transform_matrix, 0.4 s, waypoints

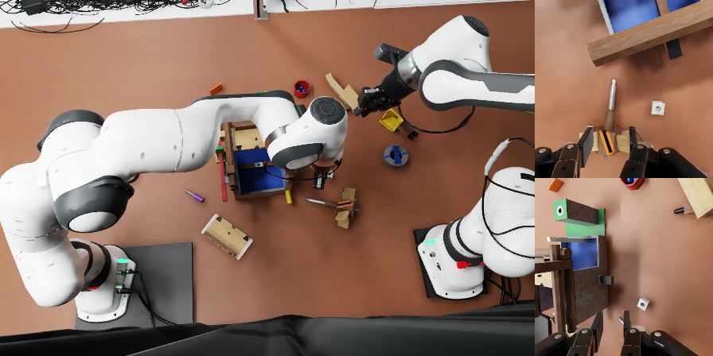R 351 -259 272, -4 50 -87, 7 -86 -50, 25. L 193 -137 194, -4 -9 -100, 96 -26 -1, 42. Camera -165 28 1171, 35 -1 -94, -6 -100 -1
right matrix: 0.997 0.066 -0.036 0.351 0.075 -0.864 0.498 -0.259 0.002 -0.500 -0.866 0.272; gripper: 0.025
left matrix: 0.262 0.964 -0.036 0.193 0.960 -0.264 -0.092 -0.137 -0.098 -0.011 -0.995 0.194; gripper: 0.042

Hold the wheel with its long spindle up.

right matrix: 0.997 0.066 -0.037 0.351 0.076 -0.863 0.499 -0.259 0.001 -0.500 -0.866 0.273
left matrix: 0.372 0.928 -0.035 0.160 0.928 -0.372 0.007 -0.186 -0.006 -0.035 -0.999 0.093
